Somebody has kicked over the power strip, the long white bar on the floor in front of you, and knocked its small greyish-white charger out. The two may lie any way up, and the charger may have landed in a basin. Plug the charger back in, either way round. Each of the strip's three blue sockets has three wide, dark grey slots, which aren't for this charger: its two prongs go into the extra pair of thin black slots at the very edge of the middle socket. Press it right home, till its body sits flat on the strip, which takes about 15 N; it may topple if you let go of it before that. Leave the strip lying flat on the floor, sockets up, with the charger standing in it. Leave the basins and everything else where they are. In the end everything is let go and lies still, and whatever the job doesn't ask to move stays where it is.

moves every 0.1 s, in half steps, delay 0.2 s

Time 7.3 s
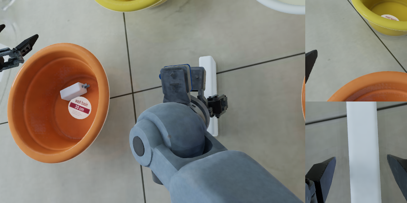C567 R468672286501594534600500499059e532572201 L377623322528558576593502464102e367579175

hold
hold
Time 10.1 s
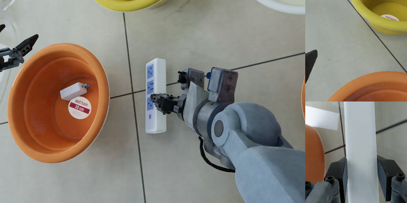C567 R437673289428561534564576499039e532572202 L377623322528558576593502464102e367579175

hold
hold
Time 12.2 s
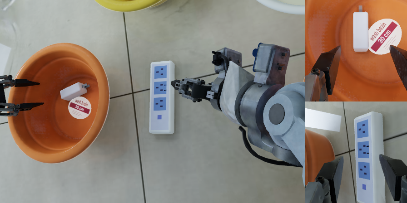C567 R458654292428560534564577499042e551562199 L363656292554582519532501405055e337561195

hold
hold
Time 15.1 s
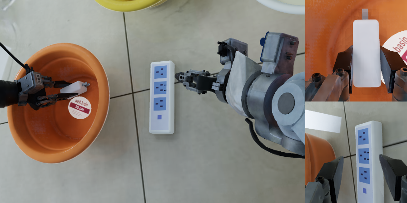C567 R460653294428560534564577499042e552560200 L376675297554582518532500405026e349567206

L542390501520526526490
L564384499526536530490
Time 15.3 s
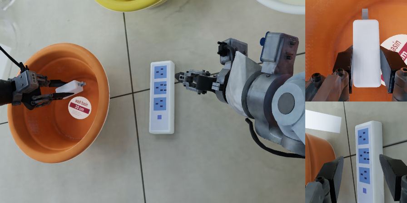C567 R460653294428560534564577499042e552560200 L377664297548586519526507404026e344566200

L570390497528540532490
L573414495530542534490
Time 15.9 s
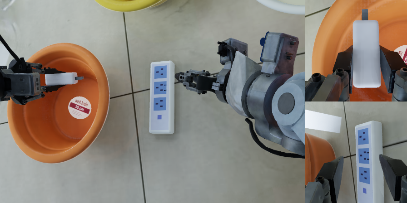C567 R460653294428560534564577499042e552560200 L393643297524592530482534408026e336561194

L573492491527540536490
L575496489525540536490
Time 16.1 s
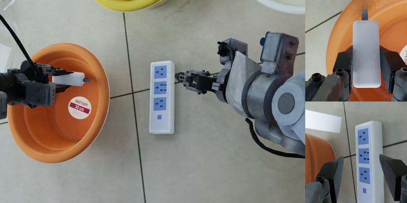C567 R460653294428560534564577499042e552560200 L399642296516592536464540416026e337561195

L575498487526540534490
L569500489525540536490
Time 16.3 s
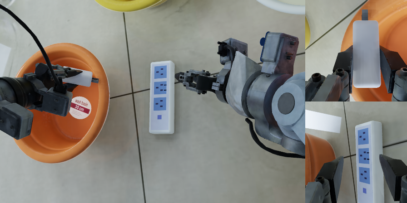C567 R460653294428560534564577499042e552560200 L406642296509590544447541426026e338562197

L571502487525540536490
L571502489525540536490
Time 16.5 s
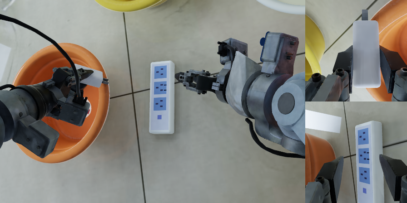C567 R460653294428560534564577499042e552560200 L412641295504586552432540439026e341564200

L567506487523538536490
L565516487523538538490
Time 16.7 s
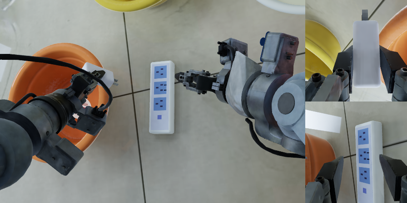C567 R460653294428560534564577499042e552560200 L419641295501580560419536454026e344566202

L561522488525538538490
L559534488525540538490
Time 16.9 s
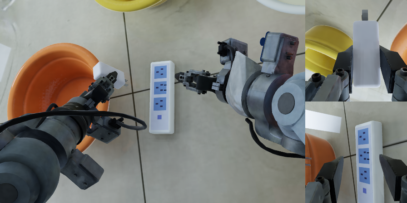C567 R460653294428560534564577499042e552560200 L427641294499574568409528468026e348568204

L557542488523538540490
L545554489520530533490
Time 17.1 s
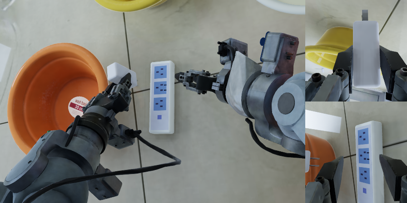C567 R460653294428560534564577499042e552560200 L433643294500566575403518484026e352570206

L535562492516524527490
L510564499509512517490
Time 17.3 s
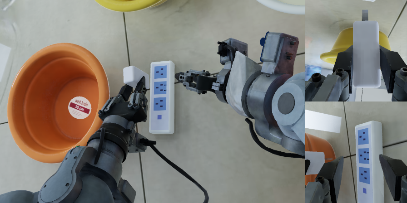C567 R460653294428560534564577499042e552560200 L440647292502560580400507497026e357572207

L498558502502504506490
L490534503
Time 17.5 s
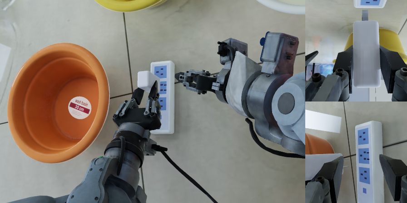C567 R460653294428560534564577499042e552560200 L442653292503557582400501503026e360573208

L492514499
hold
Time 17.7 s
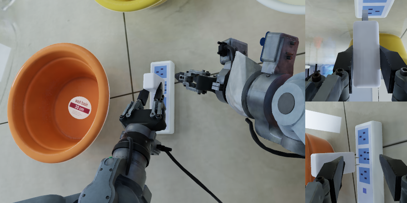C567 R460653294428560534564577499042e552560200 L441657292503557582400500503026e362574208

hold
hold
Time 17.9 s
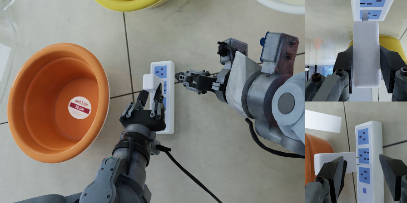C567 R460653294428560534564577499042e552560200 L441657292503557582400500503026e362574208

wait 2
L498506504
L500510506
L501508508
L501508508498502500490
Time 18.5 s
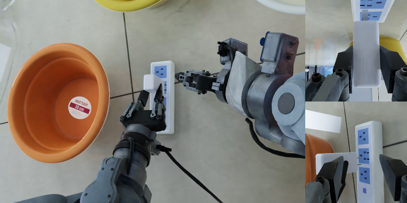C567 R460653294428560534564577499042e552560200 L441659292502558582400500503026e362574208

L501510510
L497508510
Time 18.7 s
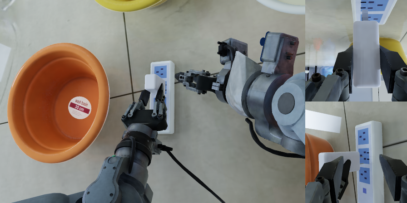C567 R460653294428560534564577499042e552560200 L442659293503558581400500504026e363574208

L495510508
L500512504
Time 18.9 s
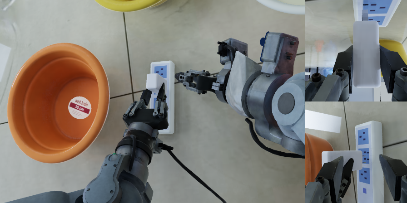C567 R460653294428560534564577499042e552560200 L442661293503558581400500504026e363574208

L498508504
L498508502
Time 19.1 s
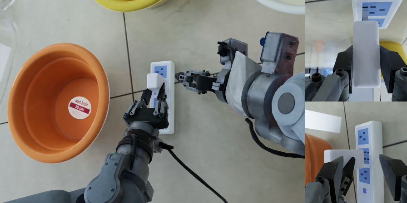C567 R460653294428560534564577499042e552560200 L442662294503558581400500504026e364574208

L498510502
L498512500
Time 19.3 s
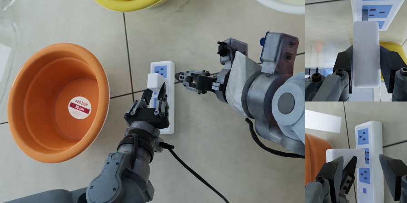C567 R460653294428560534564577499042e552560200 L442662294503558581400500504026e364574208

L498512500
L500512500
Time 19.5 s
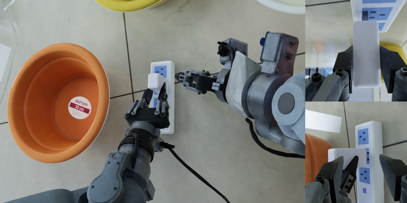C567 R460653294428560534564577499042e552560200 L442664294503558581400500504026e365575208

L500512500
L498508500
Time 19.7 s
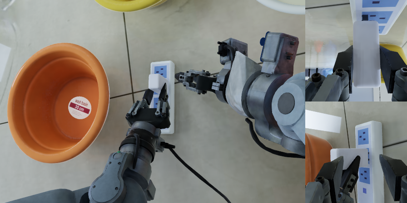C567 R460653294428560534564577499042e552560200 L442664294503558581400500504026e365575208

L498504498
L498504498
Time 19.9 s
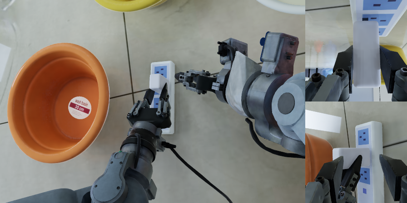C567 R460653294428560534564577499042e552560200 L442665294503558581400500504026e366575208

L498504498
L498504498
L498504498
L498502498
hold
L496508496
L494514494
L494514494
